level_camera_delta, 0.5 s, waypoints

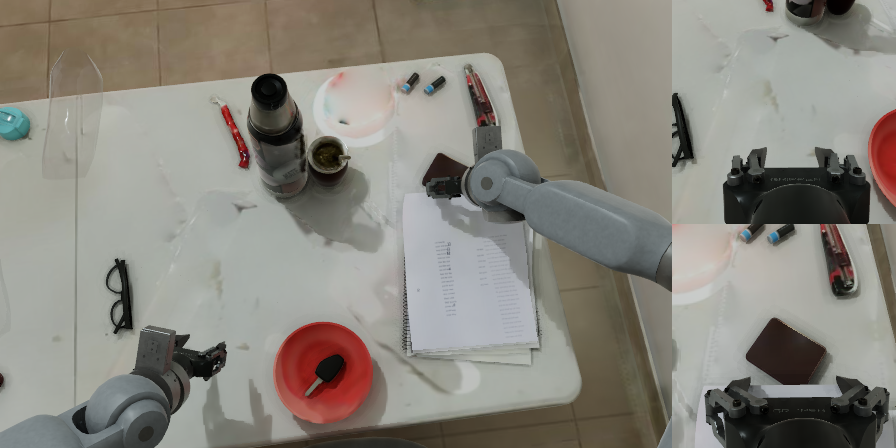R 232 1140 477, -3 93 36, 100 0 6, 100. L -215 1080 179, 12 88 46, 98 -3 -20, 60. Camera 1182, 0 94 33, 100 0 0

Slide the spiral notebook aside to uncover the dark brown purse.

R498506471498499500501 L370487545492460503512
